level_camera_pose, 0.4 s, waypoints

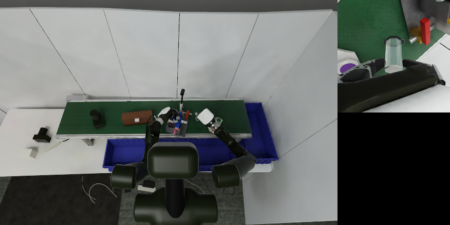R 201 1186 655, -14 82 56, -72 -47 51, 28, tips -5 123 171, -8 170 176, -15 118 112, -34 121 109, -54 124 107. L 43 1145 619, 83 53 -15, 19 -1 98, 23, tips 6 132 165, 8 175 171, 20 125 109, 38 127 108, 58 129 106. Camera 1270, -2 86 51, 100 2 0
R550796414486582556428453551028t500500500i500500500m500500500r500500500l500500500 L511786405583553485519499598023t500500500i500500500m500500500r500500500l500500500

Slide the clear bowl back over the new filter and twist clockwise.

R548796409467574559449434555000 L511786405584553485519499598000i500499500
